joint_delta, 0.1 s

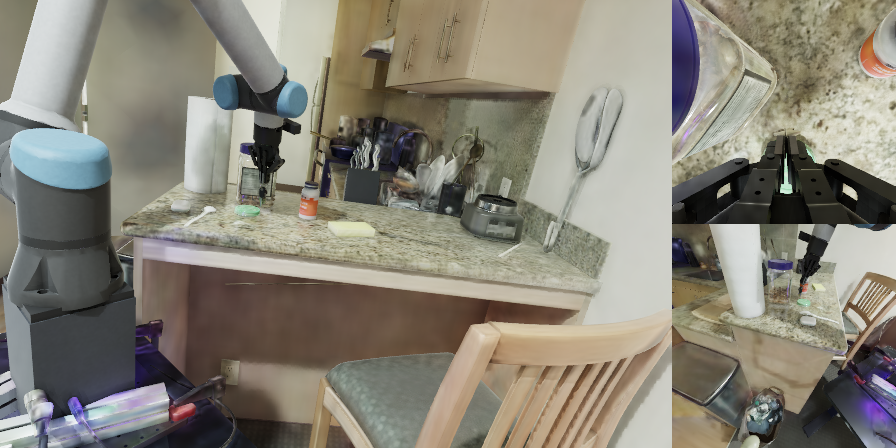R joints -176 -73 113 -140 -81 2, 554 212 105, 17 17 -97, 6 -99 -16, 3. Camera -202 -661 346, 75 59 -29, 65 -75 15

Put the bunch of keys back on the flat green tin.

R500498508494500500497
